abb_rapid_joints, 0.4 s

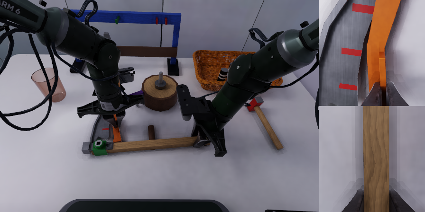R joints 25 108 -41 32 30 -99, 223 -134 21, -7 26 -96, 99 11 -4, 20. L joints -36 115 -65 0 45 -56, 269 90 32, -4 -1 -100, 30 -95 0, 4. Camera -19 -18 439, 65 -3 -76, 0 -100 3
T_ROB_R: MoveAbsJ [24.7,108.1,-41.5,32.0,29.7,-99.4], vmax, fine, tool0;
T_ROB_R: g_MoveTo 20.1;
T_ROB_L: MoveAbsJ [-35.8,115.1,-64.8,0.5,44.6,-56.0], vmax, fine, tool0;
T_ROB_L: g_MoveTo 4.4;

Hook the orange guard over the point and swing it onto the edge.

T_ROB_R: MoveAbsJ [24.8,108.1,-41.5,32.0,29.7,-99.6], vmax, fine, tool0;
T_ROB_R: g_MoveTo 0.0;
T_ROB_L: MoveAbsJ [-36.0,114.7,-64.3,0.5,45.0,-56.0], vmax, fine, tool0;
T_ROB_L: g_MoveTo 0.0;
